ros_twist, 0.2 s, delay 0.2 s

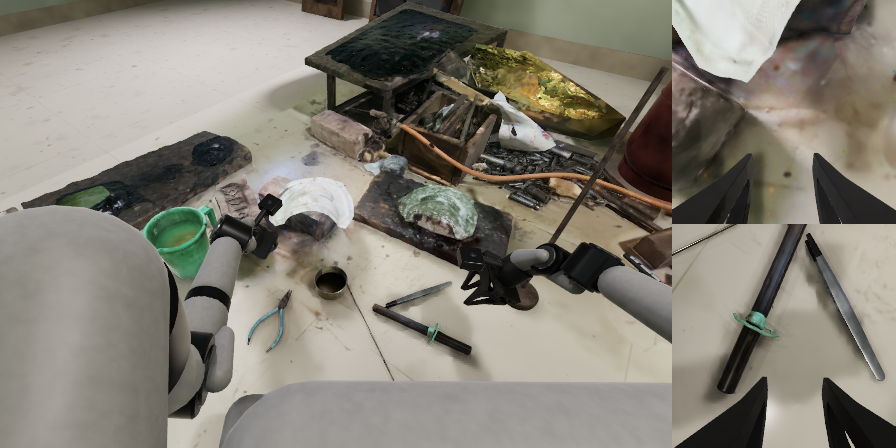R 450 -220 121, 5 50 -86, 100 -9 0, 34. L 621 240 89, 53 -22 -82, -52 -85 -10, 37. Base. Camera 62 61 741, 69 1 -72, 1 -100 0

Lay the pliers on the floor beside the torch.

right_twist: {linear: {x: 0.000, y: 0.000, z: 0.000}, angular: {x: 0.00, y: 0.00, z: 0.00}}
right_gripper: {position: 0.036}
left_twist: {linear: {x: -0.165, y: -0.096, z: -0.063}, angular: {x: -0.12, y: 0.17, z: 0.21}}
left_gripper: {position: 0.037}
cmd_vel: {linear: {x: 0.000, y: 0.000}, angular: {z: 0.00}}
